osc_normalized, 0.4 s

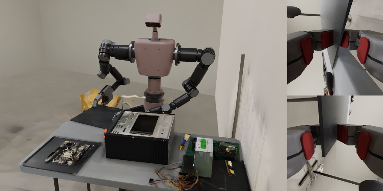R 62 -496 6, 94 -21 -27, 26 -6 96, 8. L 281 -255 3, 20 -93 -30, -6 29 -96, 4. Camera 2072 432 912, -91 -23 -34, -24 97 0

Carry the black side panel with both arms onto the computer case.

[0.000, -0.001, 0.000, 0.000, 0.000, 0.000, 0.87, -0.001, -0.004, 0.008, 0.001, -0.008, -0.001, 0.88]
